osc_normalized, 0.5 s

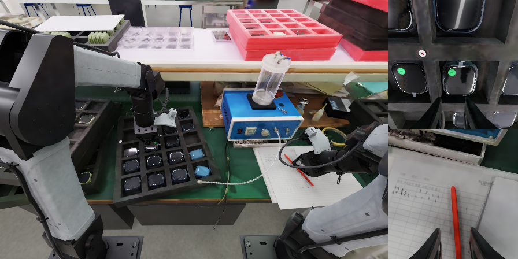R 243 -359 38, 51 19 -84, 30 -95 -3, 30. L 325 155 62, 1 10 -100, -97 -24 -4, 25. Camera -62 2 516, 69 -2 -72, -1 -100 1

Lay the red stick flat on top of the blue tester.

[-0.003, -0.001, -0.109, -0.003, -0.003, -0.001, 0.39, 0.043, 0.044, -0.026, -0.048, 0.014, -0.002, 0.51]
